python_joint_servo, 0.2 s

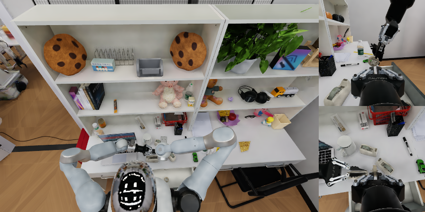R joints -131 -49 84 133 163 11 66, 369 -131 181, 36 -4 -93, -12 -99 0, 11. L joints -2 -47 76 -91 -61 -18 37, 382 -93 154, -12 -96 -27, -99 12 1, 10. Camera -108 -64 1288, 65 -4 -75, -4 -100 2
right.servo_j([-2.293, -0.861, 1.463, 2.317, 2.839, 0.189, 1.159])
right.gripper.move(0.011)
left.servo_j([-0.037, -0.827, 1.322, -1.585, -1.068, -0.308, 0.651])
left.gripper.move(0.010)

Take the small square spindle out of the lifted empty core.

right.servo_j([-2.288, -0.861, 1.460, 2.319, 2.836, 0.187, 1.161])
right.gripper.move(0.000)
left.servo_j([-0.041, -0.828, 1.319, -1.589, -1.066, -0.307, 0.648])
left.gripper.move(0.011)
